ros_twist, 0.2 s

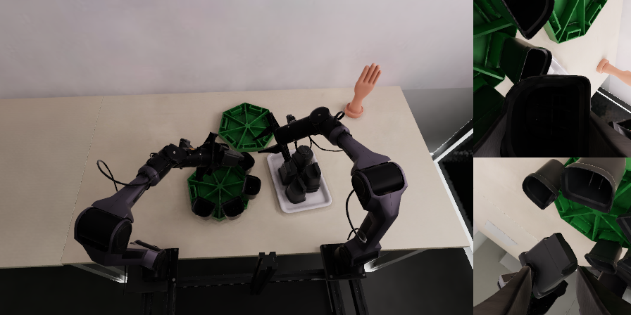R 333 -35 218, 2 80 -60, -74 -39 -55, 37. L 304 93 191, 40 -63 -67, 63 -34 70, 60. Camera -178 41 1010, 50 0 -86, -1 -100 -1

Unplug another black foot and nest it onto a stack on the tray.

right_twist: {linear: {x: 0.016, y: -0.047, z: 0.046}, angular: {x: 0.34, y: -0.16, z: -0.15}}
right_gripper: {position: 0.038}
left_twist: {linear: {x: 0.011, y: -0.072, z: 0.054}, angular: {x: -0.39, y: 0.02, z: 0.03}}
left_gripper: {position: 0.046}
